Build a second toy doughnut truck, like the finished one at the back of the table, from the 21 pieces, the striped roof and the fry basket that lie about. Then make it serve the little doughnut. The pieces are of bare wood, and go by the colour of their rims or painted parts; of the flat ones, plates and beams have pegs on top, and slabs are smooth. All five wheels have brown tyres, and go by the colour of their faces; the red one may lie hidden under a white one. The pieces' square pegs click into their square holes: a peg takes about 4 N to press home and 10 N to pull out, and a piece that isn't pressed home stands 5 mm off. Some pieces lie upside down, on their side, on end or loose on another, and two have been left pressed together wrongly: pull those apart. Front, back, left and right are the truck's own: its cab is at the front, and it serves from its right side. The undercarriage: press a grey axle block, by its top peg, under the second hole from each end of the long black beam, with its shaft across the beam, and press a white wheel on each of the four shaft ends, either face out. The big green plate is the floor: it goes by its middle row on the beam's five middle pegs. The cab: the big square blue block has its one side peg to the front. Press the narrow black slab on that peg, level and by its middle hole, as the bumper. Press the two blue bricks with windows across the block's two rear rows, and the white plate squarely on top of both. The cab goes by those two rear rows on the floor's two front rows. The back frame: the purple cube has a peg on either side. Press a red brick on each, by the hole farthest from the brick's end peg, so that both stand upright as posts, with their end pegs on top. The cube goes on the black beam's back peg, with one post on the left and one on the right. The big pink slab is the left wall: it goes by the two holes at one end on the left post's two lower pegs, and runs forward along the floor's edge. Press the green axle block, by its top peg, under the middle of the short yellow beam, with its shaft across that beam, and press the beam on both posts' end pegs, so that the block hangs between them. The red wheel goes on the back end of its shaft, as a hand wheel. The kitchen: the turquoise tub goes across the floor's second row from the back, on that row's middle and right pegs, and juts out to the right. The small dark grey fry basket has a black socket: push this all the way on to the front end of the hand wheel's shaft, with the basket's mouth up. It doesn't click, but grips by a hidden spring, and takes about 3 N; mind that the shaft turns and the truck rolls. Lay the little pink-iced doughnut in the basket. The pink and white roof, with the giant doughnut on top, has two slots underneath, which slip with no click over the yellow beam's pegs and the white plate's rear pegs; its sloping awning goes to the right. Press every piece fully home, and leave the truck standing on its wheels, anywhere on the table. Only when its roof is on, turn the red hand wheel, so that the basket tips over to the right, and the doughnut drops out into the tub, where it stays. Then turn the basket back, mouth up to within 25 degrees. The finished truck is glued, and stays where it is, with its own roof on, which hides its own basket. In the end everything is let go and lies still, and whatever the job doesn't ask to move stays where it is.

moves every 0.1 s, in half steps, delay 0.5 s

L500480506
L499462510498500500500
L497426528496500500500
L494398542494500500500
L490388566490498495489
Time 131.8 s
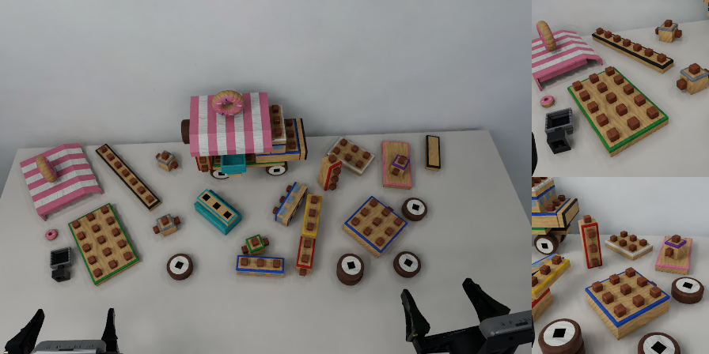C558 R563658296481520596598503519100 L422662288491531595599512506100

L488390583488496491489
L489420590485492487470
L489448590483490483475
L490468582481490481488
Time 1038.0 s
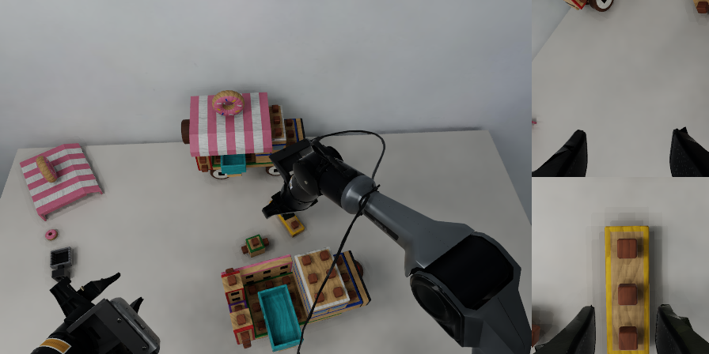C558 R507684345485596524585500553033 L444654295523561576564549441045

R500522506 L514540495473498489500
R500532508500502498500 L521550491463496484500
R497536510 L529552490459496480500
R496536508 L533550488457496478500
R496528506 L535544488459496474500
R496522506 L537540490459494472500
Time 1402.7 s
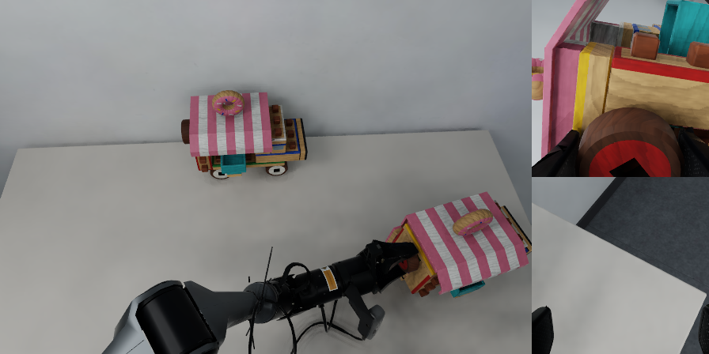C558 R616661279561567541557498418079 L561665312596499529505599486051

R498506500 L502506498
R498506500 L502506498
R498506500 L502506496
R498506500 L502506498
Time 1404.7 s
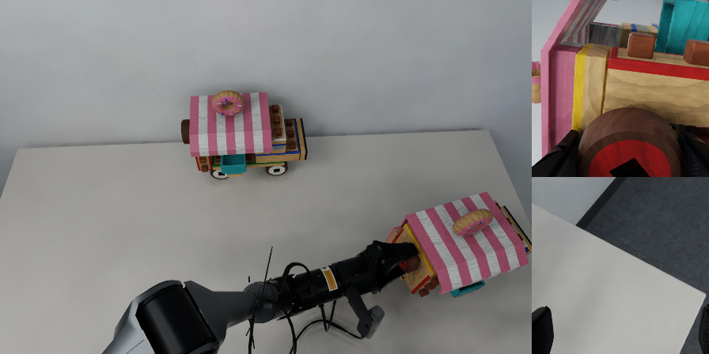C558 R616661279561567541557499418079 L561665312596499529505599487051

R498506500
R500506500 L500502498492500498500
R500506498 L500502498484500495500
R500506498 L500502498472500493500
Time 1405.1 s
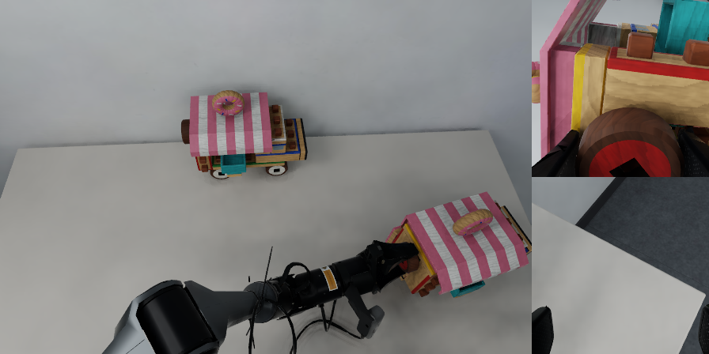C558 R616661279561567541557498418079 L561665312596499529505599487051

R498506500 L500502500461502488500
R498506500 L500500500455502486500
R498506500 L500500500451502485500
R498506498 L500500500451502485500
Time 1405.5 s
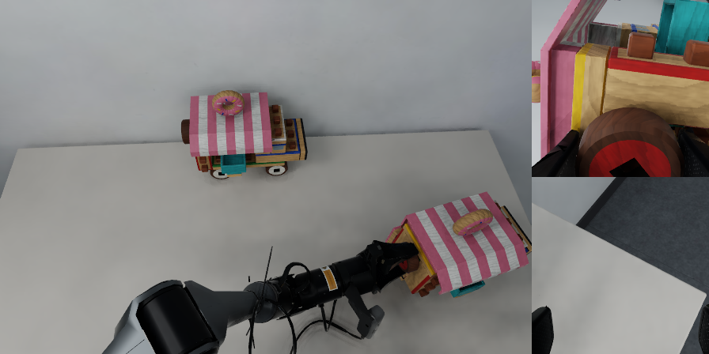C558 R616661279561567541557499418079 L561665312596499529506599484051

R500506498 L500500500451502485500
R500506500 L500500500453502487500
R498506500 L500500500453502487500
R498506500 L500500500453502487500
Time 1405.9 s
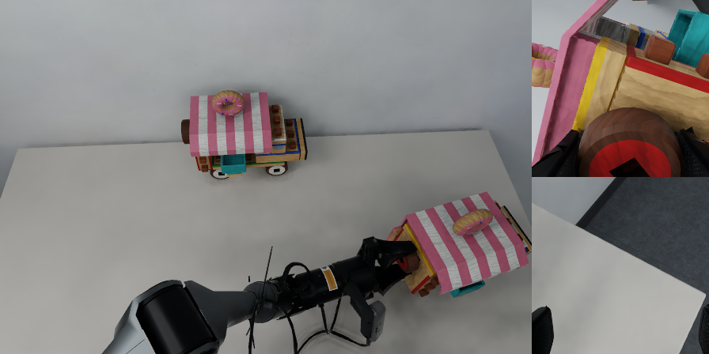C558 R616661279561567541557499418079 L561665312596498529513592462051

R500506498 L500500500451502487500
R500506498 L500500500451502487500
R498506500 L500500500451500487500
R498506500 L500500500453500487500
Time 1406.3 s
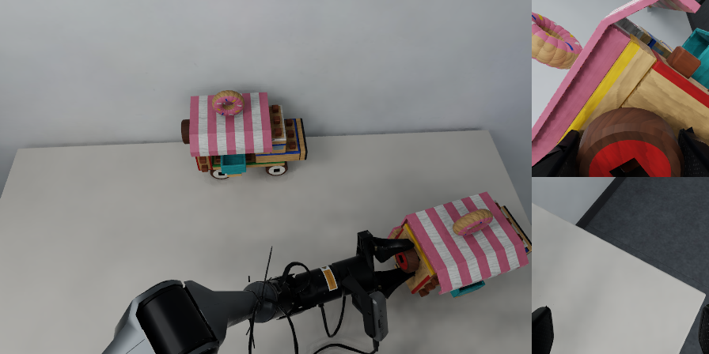C558 R616661279561567541557499418079 L561665312596498529521574437051

R498506500 L500500500453502487500
R498506500 L500500500451502487500
R498506500 L500500502451502487500
R500506498 L500500502451502487500
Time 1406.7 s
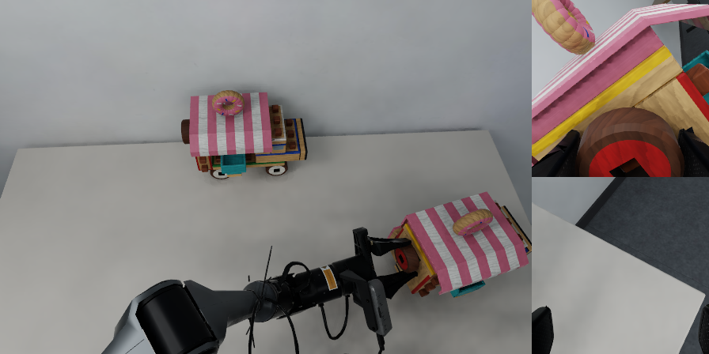C558 R616661279561567541557498418079 L561664312596498529525556421051

R500506498 L500500502453500487500
R498506500 L500502502453500487500
R498506500 L500502502453500487500
R498506500 L500500500451502487500
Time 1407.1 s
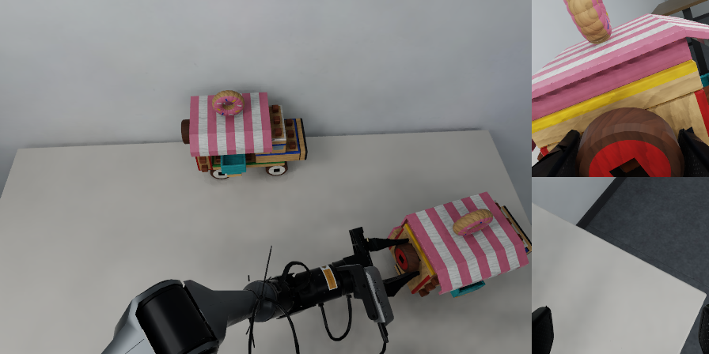C558 R616661279561567541557499418079 L561664312596498529529526408051

R500506498 L500500502451502487500
R500506498 L500500502451500487500
R498506500 L500502502453500487500
R498506500 L500502502453500487500
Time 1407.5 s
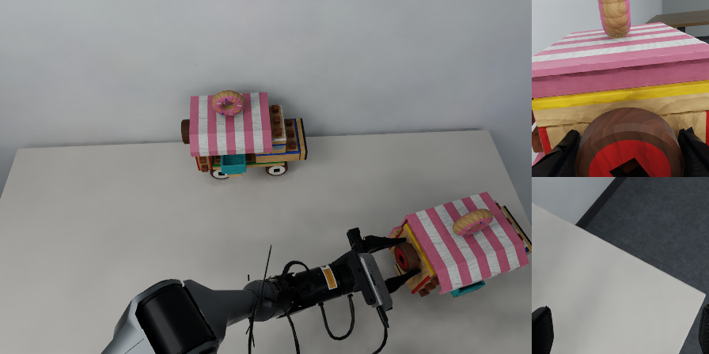C558 R616661279561567541557499418079 L561664313596497529529499404051

R498506500 L500502502453502487500
R498506500 L500502502453502487500
R500506500 L500502502453500487500
R500506498 L500502502453500487500
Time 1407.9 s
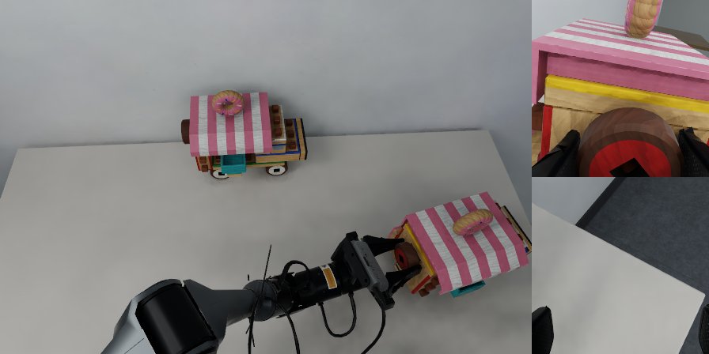C558 R616661279561567541557498418079 L561665313595498530528471409051

R500506498 L500502502453502487500
R498506500 L500502502453502487500
R498506500 L500502502453500487500
R498506500 L500502502460500490500
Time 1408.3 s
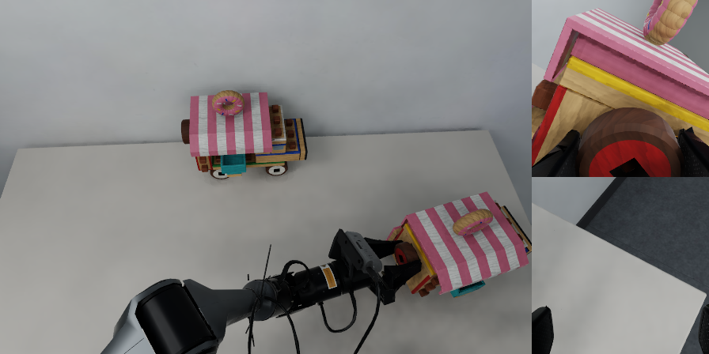C558 R616661279561567541557499418079 L561665313595498530524448418051

R500506498 L500502502468500492500
R500506498 L500502502482500497500
R498506500 L500502502492500500500
R498506500
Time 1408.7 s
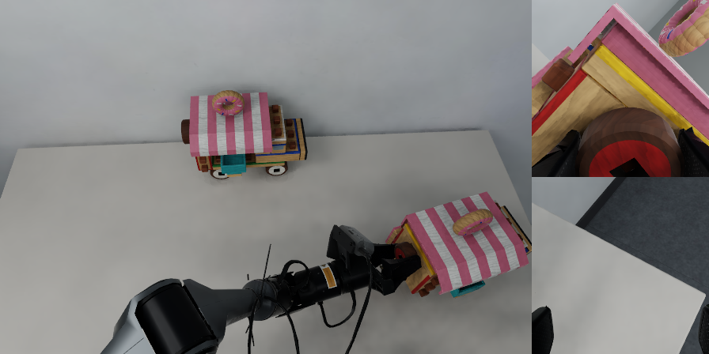C558 R616661279561567541557499418079 L561665313595498530519426436051

R498506500
R500506498 L500502502502498502523
R500506498 L500502502502498502523
R498506500 L500498504504498500513
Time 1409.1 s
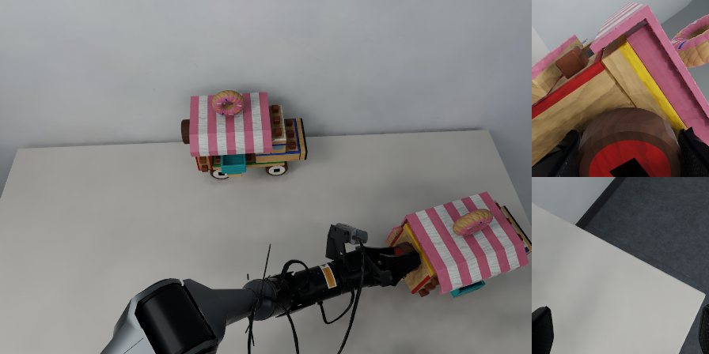C558 R616661279561567541557498418079 L561665313595498530515416447051

R498506500 L498486506
R498506500 L498480506504498496500
R498506500 L498478508504498496500
R498506500 L498478508504498496500
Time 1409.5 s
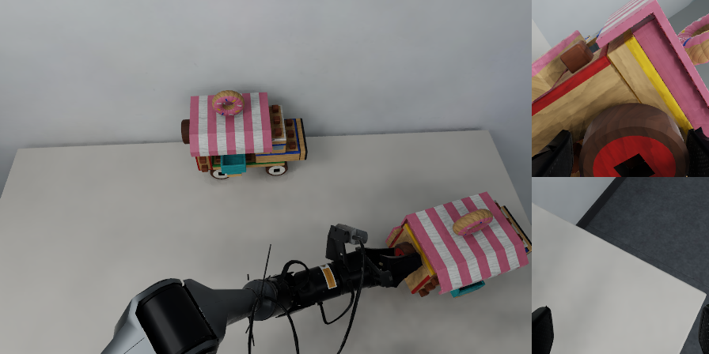C558 R617661279561567541557498418079 L561668312596501529517416448072

R500506498 L498476508504498494500
R500506498 L496476508504496494500
R498506500 L495476510504496494500
R498506500 L495476510504496494500
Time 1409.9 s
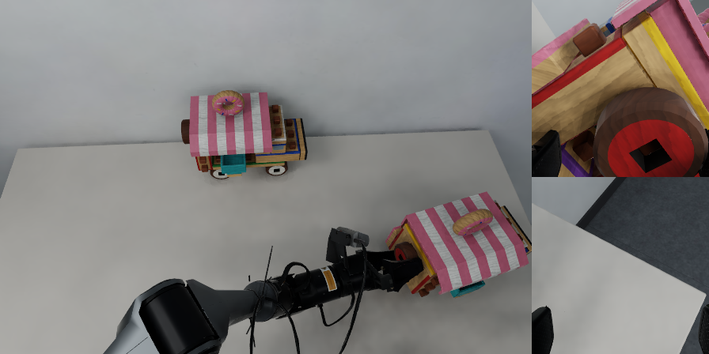C558 R616661279561567541557499418079 L561669312596502529517416448073

R498506500 L495476510504496494500
R500506498 L495476510504496494500
R500506498 L497474510504496494500
R498506500 L497474510504496494500
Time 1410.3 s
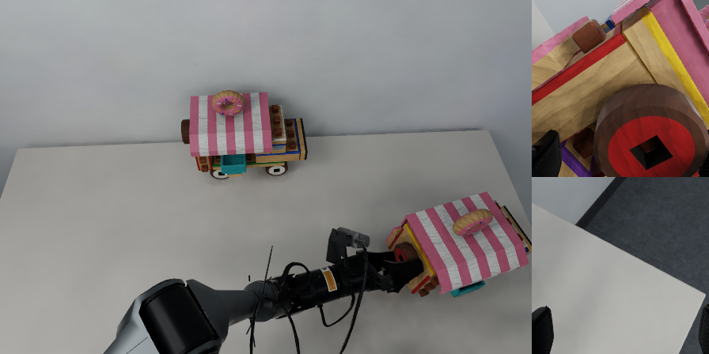C558 R616661279561567541557498418079 L561669312596502529517417448073

R498506500 L498476508504496494500
R498506500 L496476508502496494500
R500506498 L496476508502496494500
R500506498 L498476508502498494500
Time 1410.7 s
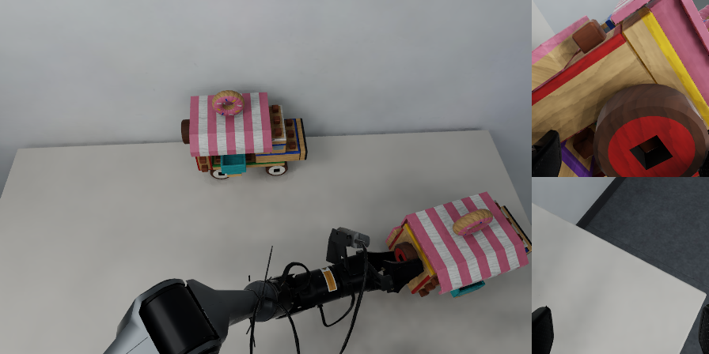C558 R616661279561567541557498418079 L561669312596502529518417447073

R498506500 L498476508502498494500
R498506500 L498476508502498494500
R498506500 L498476508502498494500
R498506500 L498476508502498494500
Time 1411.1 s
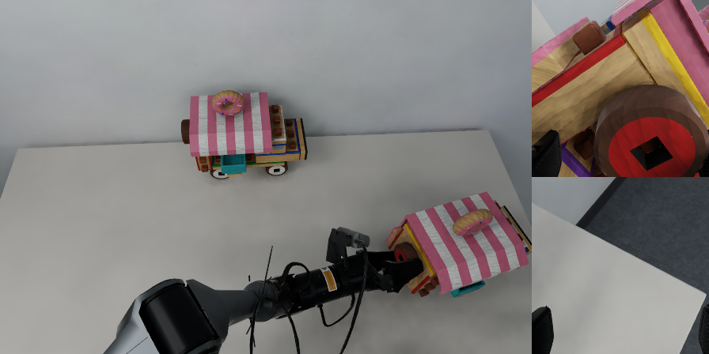C558 R616661279561567541557499418079 L561669312596502529518417447073

R498506500 L498478508502498494500
R500506498 L498476508502498494500
R500506498 L498478508502498494500
R498506500 L498478508502498494500
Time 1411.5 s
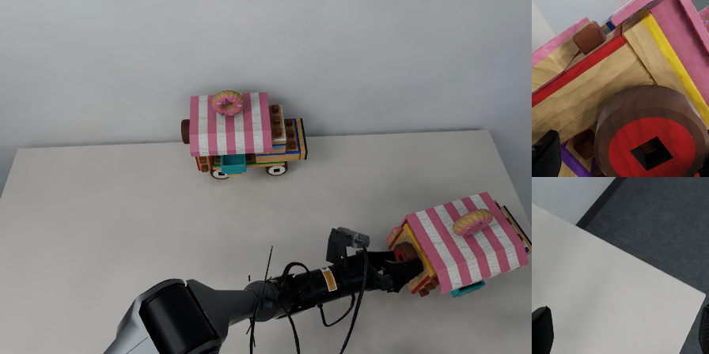C558 R616661279561567541557499418079 L561669312596502529518417447073

R498506500 L498478508502498494500
R498506500 L498478508502498494500
R498506500 L498478508502498494500
R500506498 L498478506502498494500
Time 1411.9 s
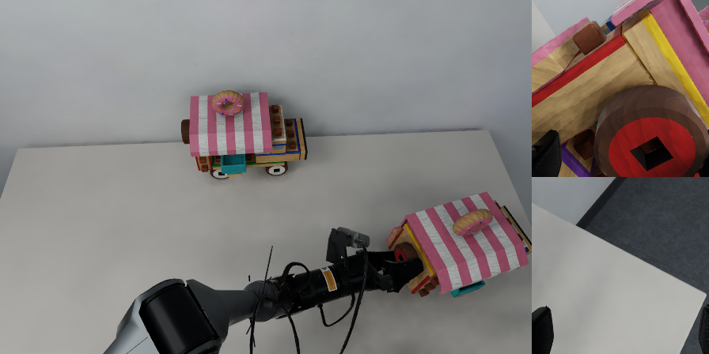C558 R617661279561567541557498418079 L561669312596502529518417447073

R500506498 L498480504
R498506500 L500484504
R498506500 L500488504
R498506500 L500490504
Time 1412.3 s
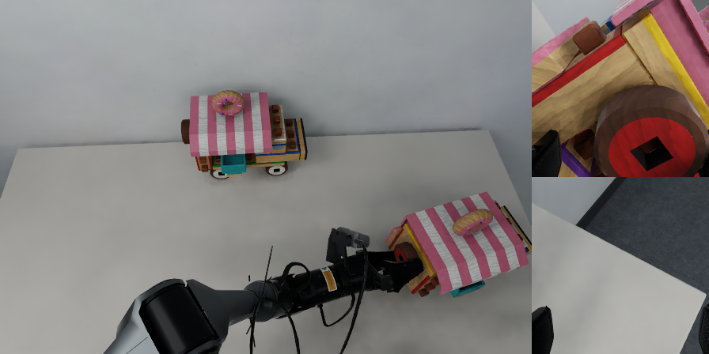C558 R616661279561567541557499418079 L561669312596502529517417447073

R498506500 L498490504
R498504502504504506500 L494490502
R496504506509508511500 L490488499500498500500
R489500511519514519500 L480488497
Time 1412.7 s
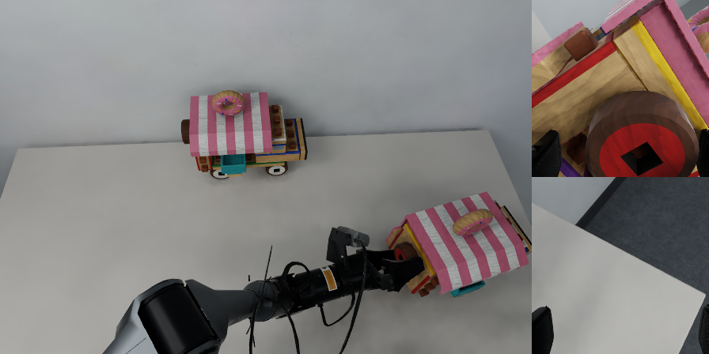C558 R616661279561567541557499418079 L561667312596501529516417447073

R485496519525518525500 L470492494498496504500
R483492523528520532500 L460496492496496506500
R481492523530522534500 L454496492496494506500
R479494525528520536500 L446492491496494506500
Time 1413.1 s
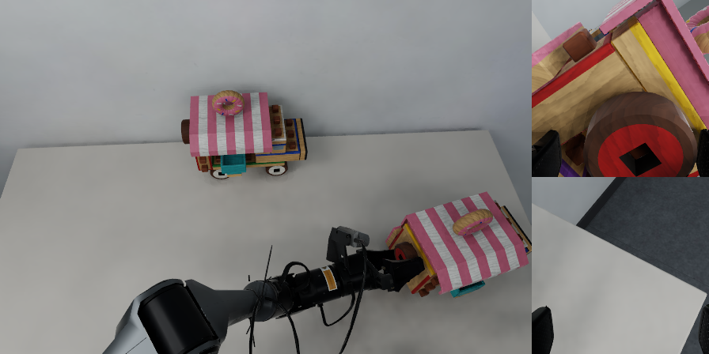C558 R616661279561567542556500417079 L561667312596500529516417447073

R477494525528522538500 L441488489496494506500
R477494525528522538500 L437480487498494504500
R475492525526522537500 L437472485498494502500
R475492525526520539500 L443466485500494500500
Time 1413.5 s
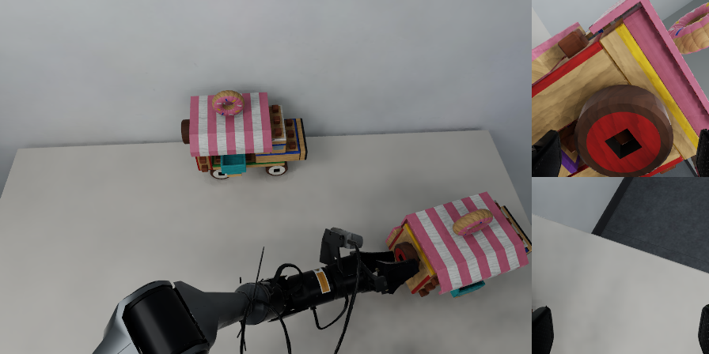C558 R614658283557568547544523413079 L555665310595503530519416449073

R475492525524520539500 L449462487502494498500
R473492525524520541500 L460466492502496498500
R473492525522522541500 L470472496504496498500
R471492524522522541500 L482484499
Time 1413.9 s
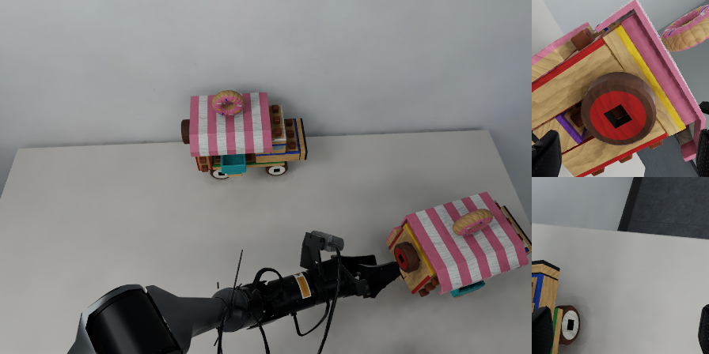C558 R612656286551569551529542414079 L547662307594506532522416451073

R469490524522520543500 L488494499
R469490522520520543500 L492500502
R467490524518518543500 L494502502
R467490524518520545500 L494502502
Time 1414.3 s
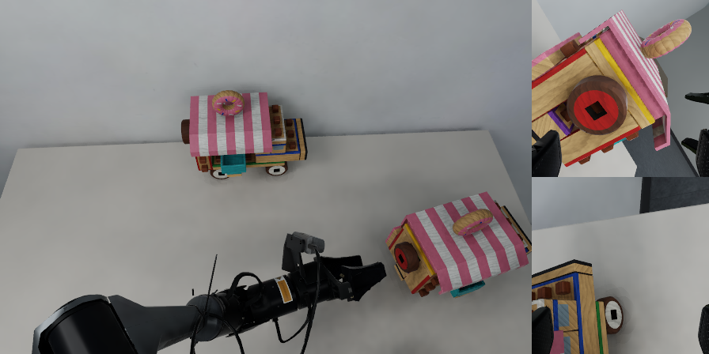C558 R609652291543571556506560420079 L540655305594504534522416450073

R467490524516520545500 L494502502
R465488522516518545500 L494502502
R463488522514518545500 L494504502
R471494514508512532500 L494502504
